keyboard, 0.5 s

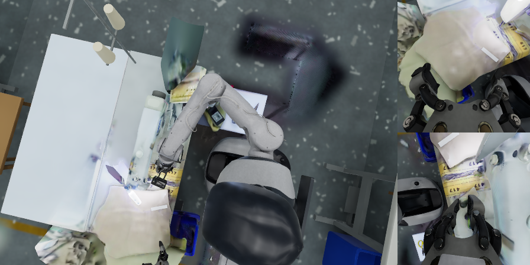R -193 1016 -145, -28 82 -50, -92 -8 39, 18. L -245 1025 -570, -65 60 46, 58 -1 82, 121. Camera 1221, 0 100 6, 100 0 0

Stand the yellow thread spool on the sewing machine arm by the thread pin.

R> a11 r37 w14 k9 e17 j5 x18
